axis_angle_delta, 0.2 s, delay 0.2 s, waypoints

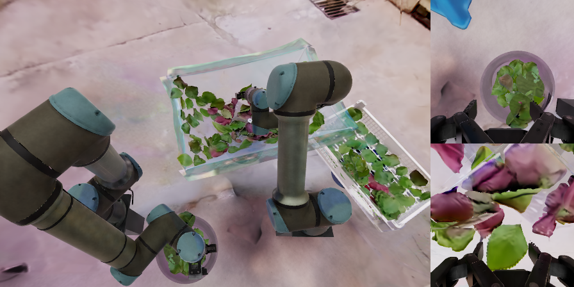R 641 -188 385, 70 9 -71, -19 98 -7, 77. L -131 41 372, 0 0 -100, -8 100 0, 85. Camera -164 -12 1363, 45 -1 -89, 1 -100 2

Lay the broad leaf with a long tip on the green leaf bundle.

right position: -0.1 0.0 0.0; rotation: 0.42 0.91 -0.02 0.6; gripper: 7.6
left position: 0.0 0.1 0.1; rotation: 0.14 -0.76 0.64 0.3; gripper: 8.4
